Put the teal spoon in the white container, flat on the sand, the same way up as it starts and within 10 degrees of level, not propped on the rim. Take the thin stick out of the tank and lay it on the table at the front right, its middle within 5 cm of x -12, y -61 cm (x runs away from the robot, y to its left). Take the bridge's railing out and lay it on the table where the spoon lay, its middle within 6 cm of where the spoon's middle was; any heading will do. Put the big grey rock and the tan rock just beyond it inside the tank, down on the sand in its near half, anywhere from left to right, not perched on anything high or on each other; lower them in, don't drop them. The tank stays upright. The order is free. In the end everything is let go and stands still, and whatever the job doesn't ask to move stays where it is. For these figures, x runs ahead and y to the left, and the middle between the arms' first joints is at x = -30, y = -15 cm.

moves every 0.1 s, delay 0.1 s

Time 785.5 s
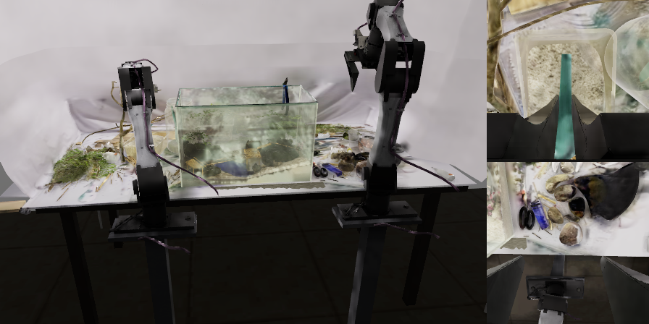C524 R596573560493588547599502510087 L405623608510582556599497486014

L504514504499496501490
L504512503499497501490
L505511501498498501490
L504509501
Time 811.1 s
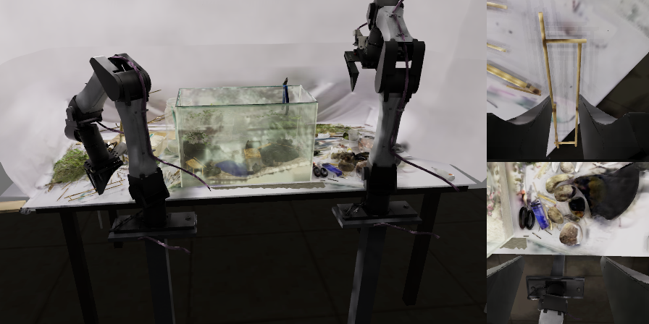C524 R596573560493588547599502510087 L388644513521597510561495421028

L502505495
L501503497
hold
hold
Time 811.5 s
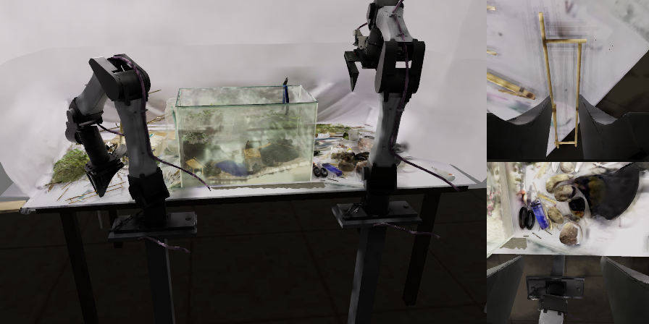C524 R596573560493588547599502510087 L389645512522597508561493421028

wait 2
R502513497497503500500 L500500499500500500515
R504526494495506500500 L500499500500500500515
R506537489492508500500 L500496500500500500513
R507538486492510500500 L500493500
R508532486494511500500 L498491501
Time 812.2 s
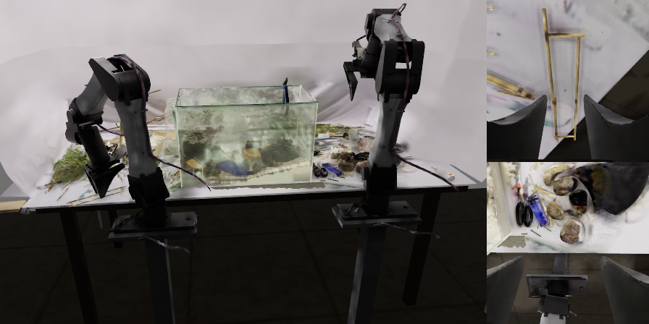C524 R596582558494592540600504507087 L389645511522597508561492421042

R508533486495511500500 L498485501
R508535486494512499500 L496478503
R508538484493512499500 L493472506503500503500
R506527488495510499500 L490473508504500505500
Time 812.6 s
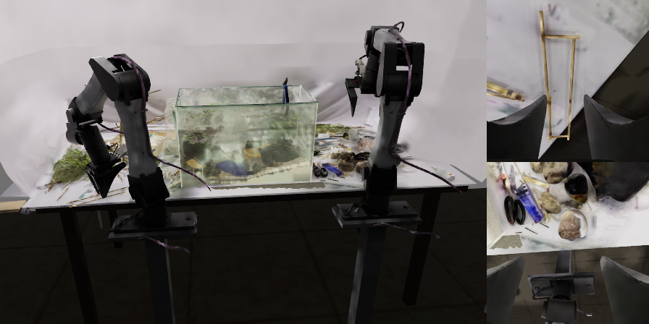C524 R598595555497594533600504497087 L391643510526597505561487422042

R507528488496510499500 L490470508505500505500
R507530488497510499500 L491467506504500504500
R508537485494511499500 L491464506504500505500
R506528488495509499500 L490469507505501505500
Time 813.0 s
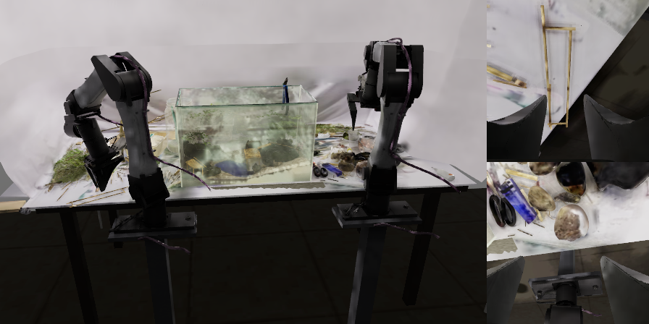C524 R600607551499596527599504489087 L391637509526596504561487422042

R506529489496508499500 L491464506504501505500
R506531490497508499500 L493460504504500504500
R505533487496508499500 L492457504505500505500
R504523490497506498500 L491464505505500506500
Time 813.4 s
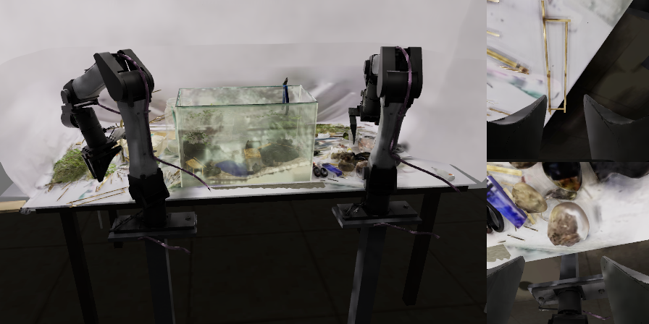C524 R601618548501598521598503482087 L391629509526596504561487422042

R504517493498505498500 L492468505505501505500
R504514496500504498500 L494470504504501504500
R503514496500503499500 L494471503504500504500
R503512496 L494473504504500505500
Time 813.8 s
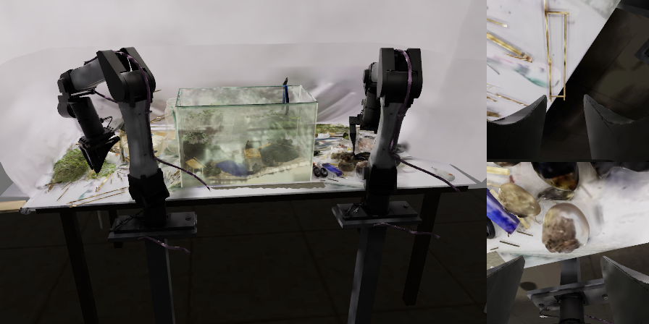C524 R601624547502598520598503479087 L390622509526597505561488421042

R503509496 L495475503504500505500
R502509497 L496476503504500505500
R502509497 L496477503504500504500
R502509497 L495477503504500504500
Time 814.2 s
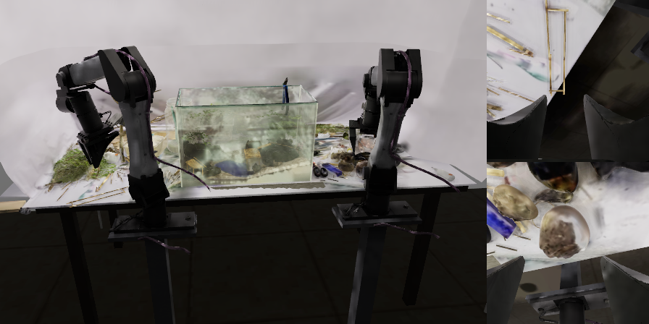C524 R601627547502598520598503478087 L390618509525597505561488421042

R502509496 L495478503504500504500
R502507496 L496481503503501504500
R502505496498502499500 L497484504503501504500
R502503497 L496486504503500504500
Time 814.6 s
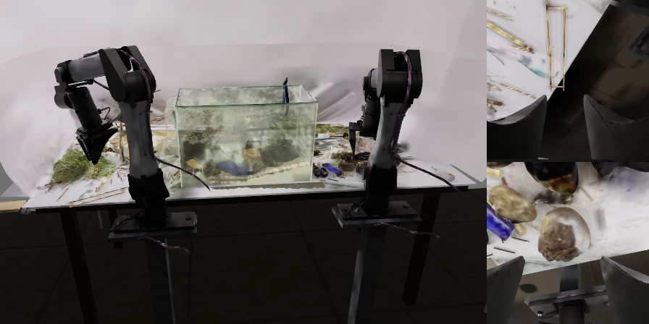C524 R601628547502598520598503478087 L389616509525597506561489421042

R502503498 L497487503503500504500
R502503498 L497487503503500504500
R502503498 L497487503503500504500
R502503498 L497487503503500504500
R502503498 L497487503503500504500
R502503498 L498489503503500503500
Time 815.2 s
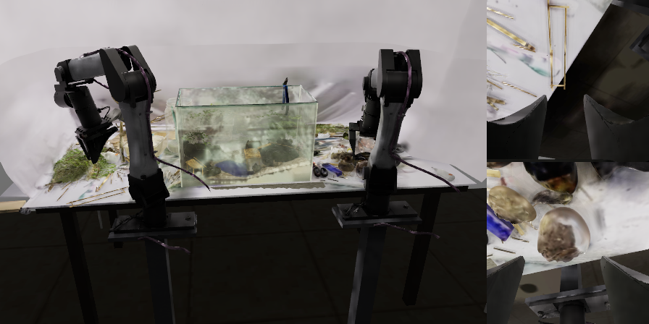C524 R602628547502598520597502478087 L389615509524597506561490421042

R501502498 L499493502
R501502498 L500497501
R501502498
R500502498
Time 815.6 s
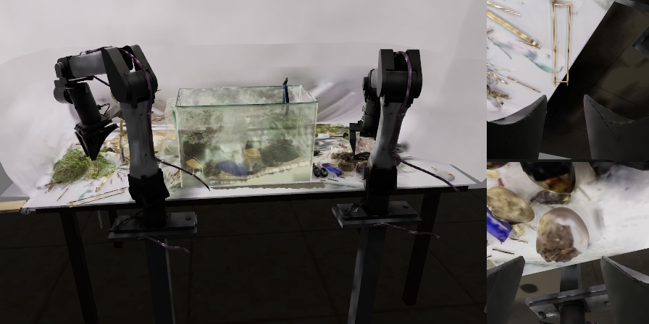C524 R602629546503598519597501477087 L388613509522597508561493421042

R500502498
R500502498
R500502498
R500502498
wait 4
R499507500
R497515500
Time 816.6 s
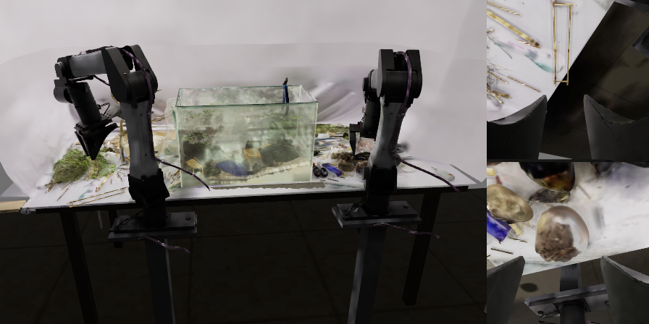C524 R602629546503598519597501477087 L388612509522597508561493421042

R497513498
R498513497
R498513500
R498512499
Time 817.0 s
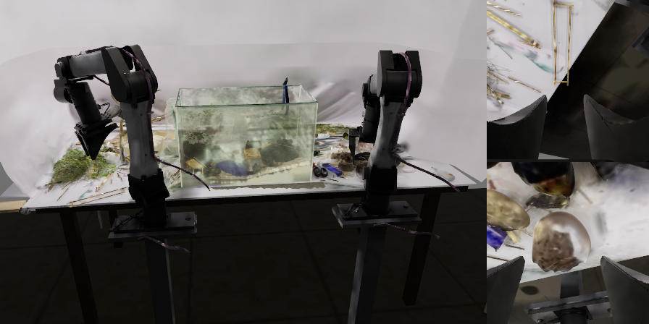C524 R602634546504598520597501476087 L388612510522597508561493421042

R498511498
R498509499
R498509500
R498509499
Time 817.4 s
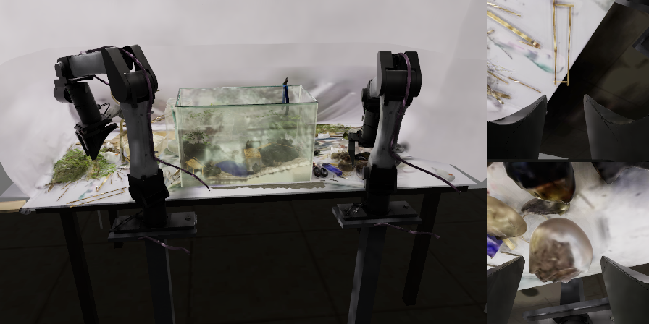C524 R602638546504598519597501475087 L388612510522597508561493421042

R498507499
R498506499
R498507500
R498505500
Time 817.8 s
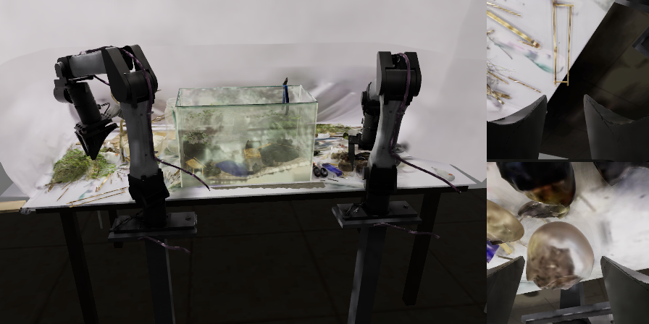C524 R602640546504598519597501475087 L388612510522597508561493421042

R498503499
hold
hold
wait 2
R499500501500500500460
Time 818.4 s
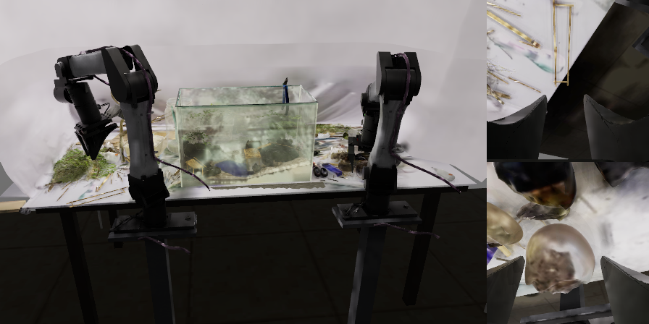C524 R602641545503598519597501475087 L388612510522597508561493421042

R499500501500500500460
R500500501500500500460
R500500500500500500460
R500500500500500500460
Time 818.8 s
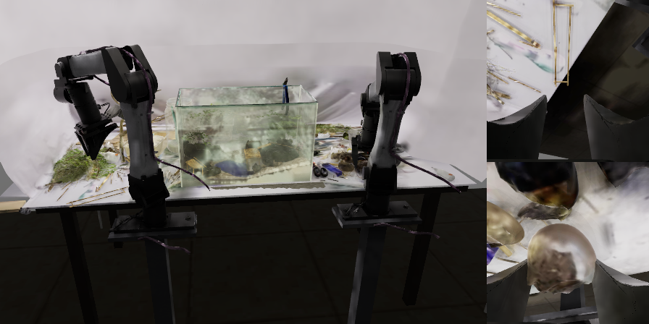C524 R601641545503598519597501475061 L388612510522597508561493421042

R500500500500500500460
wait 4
R500490501
R500480500
R497464503502500500490
R495449512506500501490
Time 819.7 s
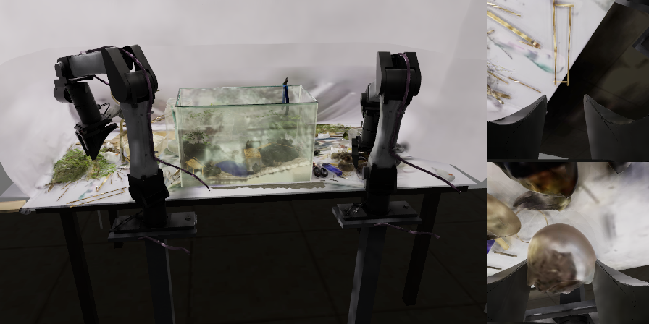C524 R601640542502599512597501475061 L388612510522597508561493421042

R489432525513500501490
R483424527516501503490
R475422524516501505490
R471422521516502507490
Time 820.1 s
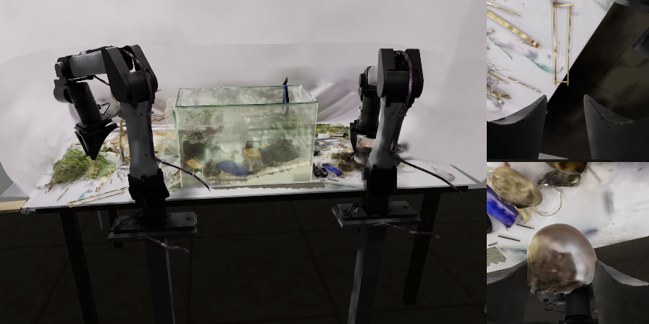C524 R597624544502599514597502476061 L388612510522597508561493421042

R467423519516502508490
R465422517517503509490
R463422515517503510490
R462423512516503511490
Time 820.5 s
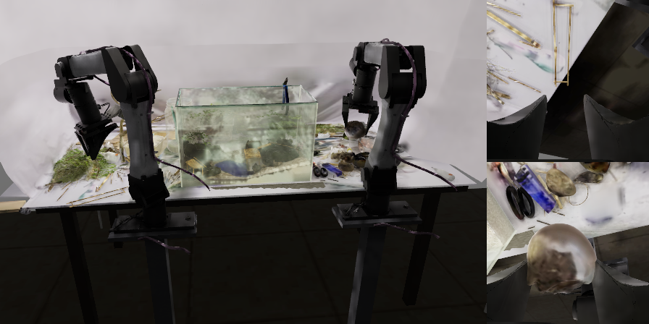C524 R588603548497597524597508477061 L388612510522597508561493421042

R460425510515503512490
R458429510514503512490
R453435509513504512490
R449438507512504512490
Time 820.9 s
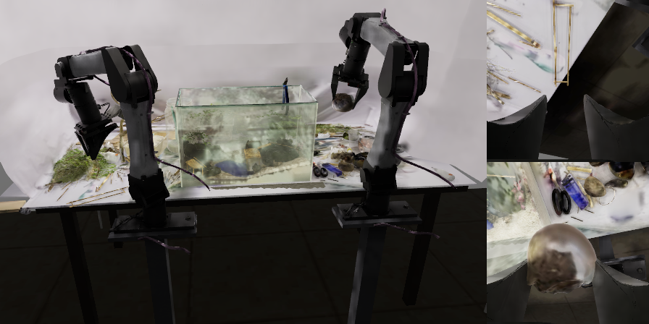C524 R575582551490593536596519479061 L388612510522597508561493421042

R451451506510504511490
R456464506508505509490
R460473505506506508490
R474479503505505506490
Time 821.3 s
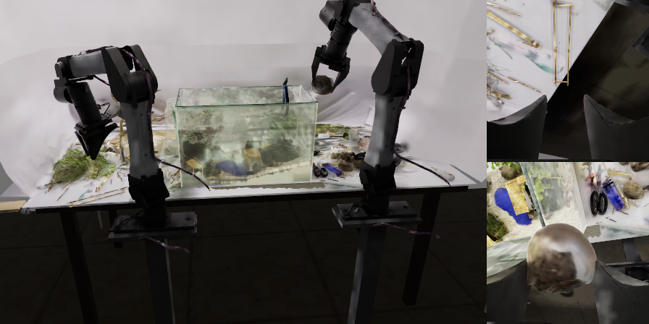C524 R558570553482589541594528481061 L388612510522597508561493421042

R474486504504505505490
R471492503503505503490
R462497504501504503490
R473495504502504503490
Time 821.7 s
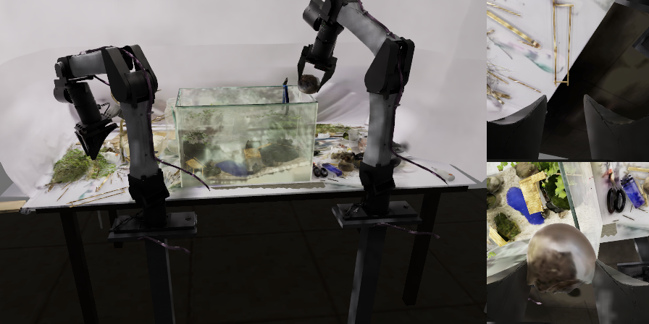C524 R548570553481589541593529479061 L388612510522597508561493421042

R475498505502505503490
R473499505502505502490
R466504506501504502490
R474501506501503502490
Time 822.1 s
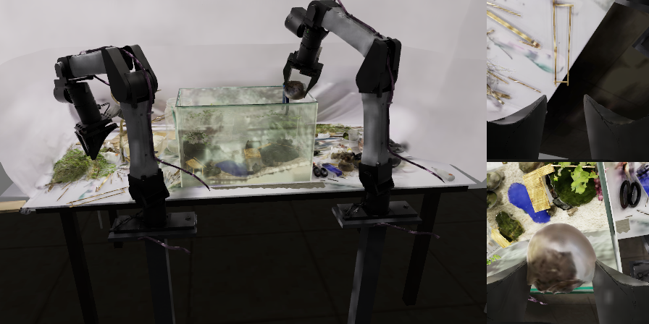C524 R538575553484592537594526477061 L388612510522597508561493421042

R475503506501504502490
R473502505502504503490
R467506504501503503490
R475503504502503503490
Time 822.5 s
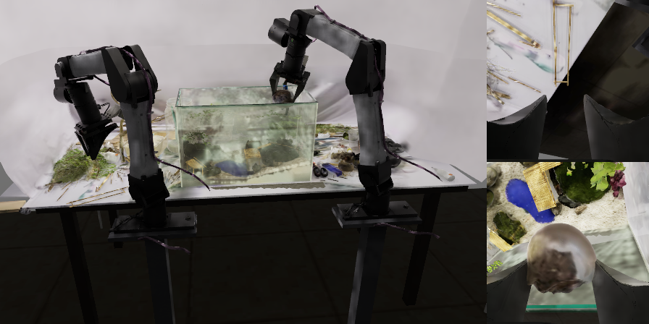C524 R529583554487594532594522474061 L388612510522597508561493421042

R475505505501503503490
R474506504501504502490
R469512503500503501490
R474507503501503502490
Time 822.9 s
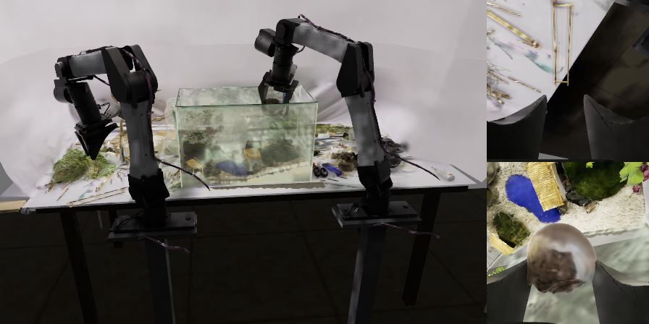C524 R520590554490595528594518472061 L388612510522597508561493421042

R475506503501503503490
R474505504502503504490
R468510504501503503490
R475506503501502503490
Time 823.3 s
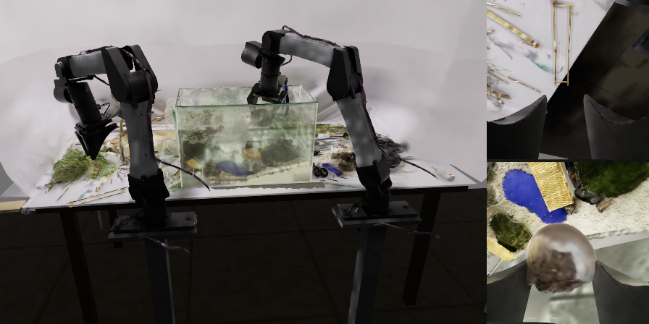C524 R512598553492597525594515470061 L388612510522597508561493421042

R475509502501503503490
R474509502501503504490
R470514500500503503490
R476510500500502502490
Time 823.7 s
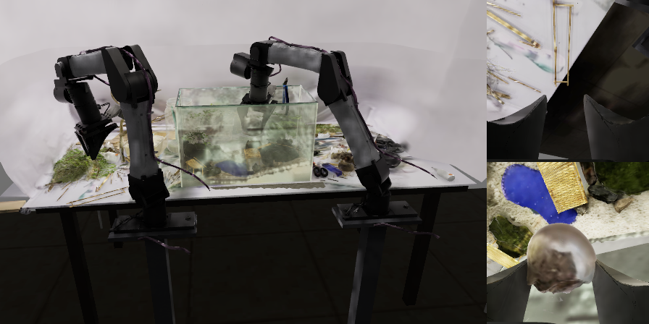C524 R505607553495597522594512468061 L388612510522597508561493421042

R476510501500502503490
R473510501501502505490
R469514501500503505490
R476509499500502504490
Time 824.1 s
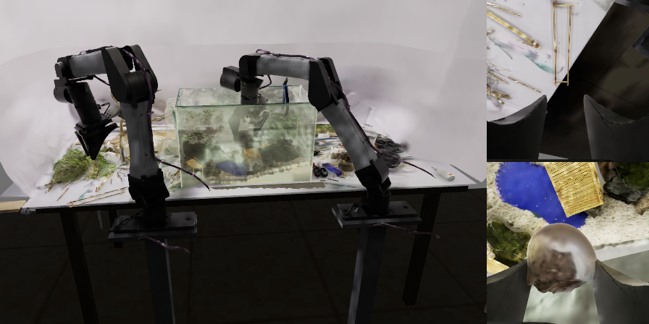C524 R498616552497598520594509466061 L388612510522597508561493421042

R477512498499502504490
R477513499500502505490
R476516498500502504490
R483511496499501503490
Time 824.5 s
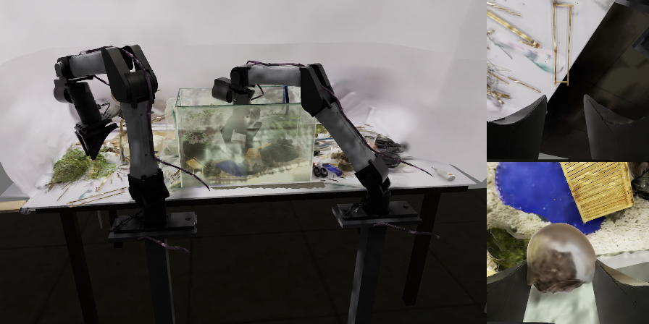C524 R492625551497598518593509464061 L388612510522597508561493421042

R488511496
R490507499500501504490
R493509499
R495508497
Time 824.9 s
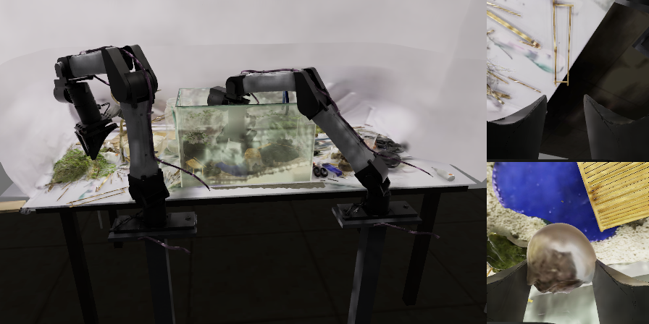C524 R489632550497598518593510464061 L388612510522597508561493421042

R495505497
R496505497
R497504498
R497504499
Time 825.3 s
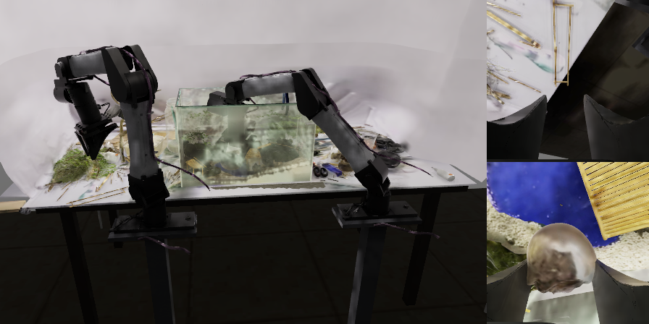C524 R488635550497598518593510463061 L388612510522597508561493421042

R498504499
R498504499
R498500499
R497496499
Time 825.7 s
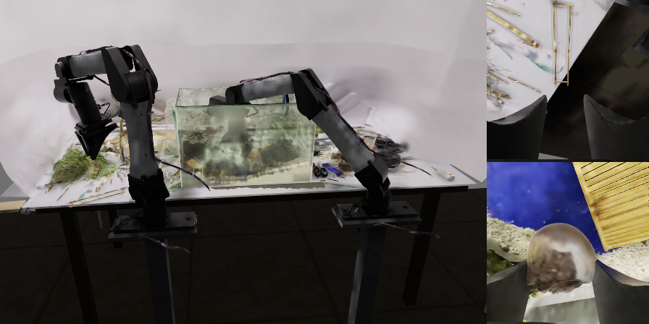C524 R489639550497598518593509463061 L388612510522597508561493421042

R496494500
R496494499
R496494500
R496494499
R496494500
R496494499
R496494500
R496493500
R496494499
R496494500
R496493500
R496493499
R496493500
R496494500
R496494500
R496494499
R496494499
R496493499
R496493500
R496494500
R496494500
R497493500
R496493500
R496494499
R496494500499500502514
R497493500499500502512
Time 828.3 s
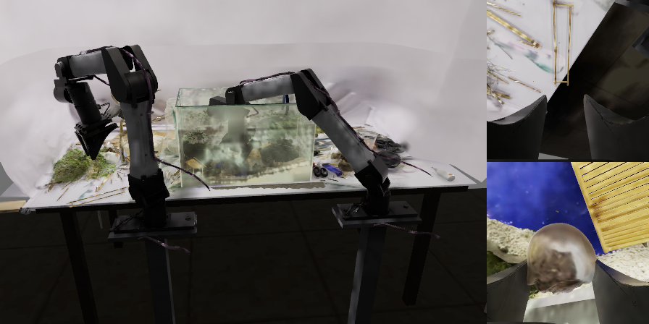C524 R489639550497598517593509463061 L388612510522597508561493421042

R496493500500500502510
R496493500
R497493500
R497493500
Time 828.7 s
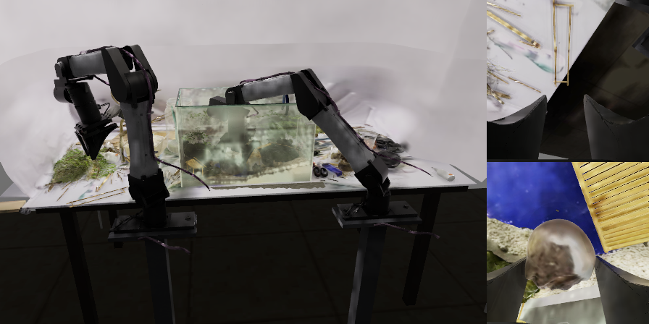C524 R488639550497598517592509463072 L388612510522597508561493421042

R496486500
R496478500
R499468503501496501500
R501463506503492501500
R508468505504484499500
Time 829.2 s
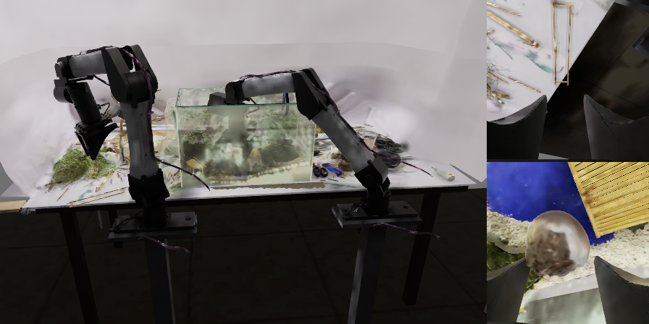C524 R490634549499599516593507464072 L388612510522597508561493421042

R514473505505478497500
R520475505506475495500
R524471506507473495500
R528471507507472494500
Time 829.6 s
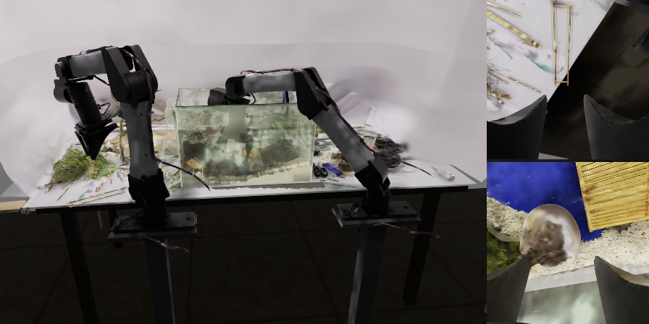C524 R492631549500599517598503482072 L388612510522597508561493421042

R528471508507471494500
R528473511506471493500
R529475513506472493500
R529477514506472493500
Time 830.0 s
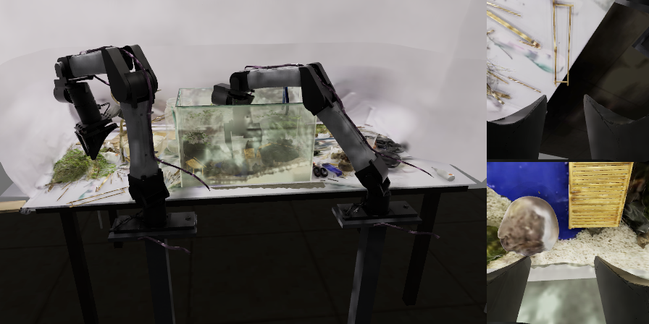C524 R499627549502598520600496509072 L388612510522597508561493421042

R529477513505472493500
R527476514505471493500
R526476515505471494500
R525476516505471494500
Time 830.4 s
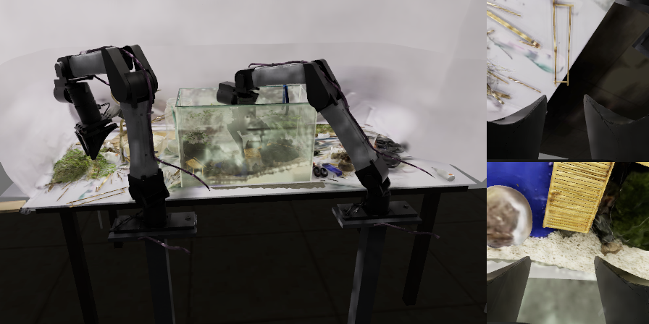C524 R507626551505597522593488534072 L388612510522597508561493421042

R525476516505472493500
R524477517505472493500
R523478517504472493500
R523478518504471493500
